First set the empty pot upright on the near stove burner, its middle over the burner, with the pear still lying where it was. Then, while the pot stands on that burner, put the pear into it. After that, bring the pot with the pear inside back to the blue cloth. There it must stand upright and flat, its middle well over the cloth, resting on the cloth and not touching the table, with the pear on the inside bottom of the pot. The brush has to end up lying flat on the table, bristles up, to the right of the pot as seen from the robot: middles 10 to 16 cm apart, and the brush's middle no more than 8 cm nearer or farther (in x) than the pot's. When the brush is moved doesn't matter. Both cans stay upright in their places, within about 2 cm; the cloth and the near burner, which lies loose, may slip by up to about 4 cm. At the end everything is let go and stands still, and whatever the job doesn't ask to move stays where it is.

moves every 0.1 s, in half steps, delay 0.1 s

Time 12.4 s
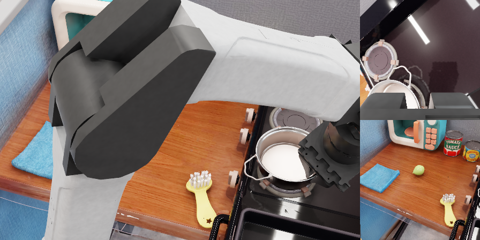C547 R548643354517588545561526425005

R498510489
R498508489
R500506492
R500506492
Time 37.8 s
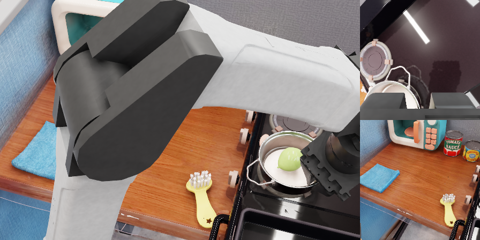C547 R548645352517588544558527423005

R449434518504484489495
R442432525507480485495
R434448525507476487495
R426466522506476491495
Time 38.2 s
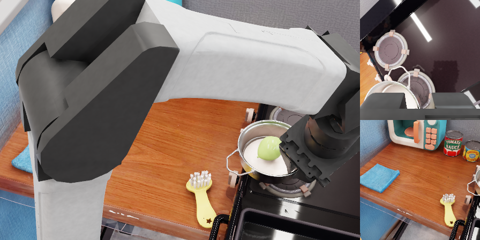C547 R539640354515588545563527427005

R416476522505474495495
R443476517505480495495
R445472520506480493495
R438472522507478493495
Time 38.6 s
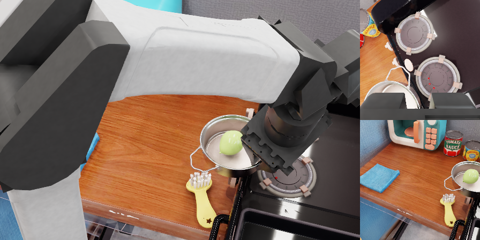C547 R527640357509589546571526435005

R420474525507474493495
R445474520507480493495
R443476517507482493495
R437480520507480495495
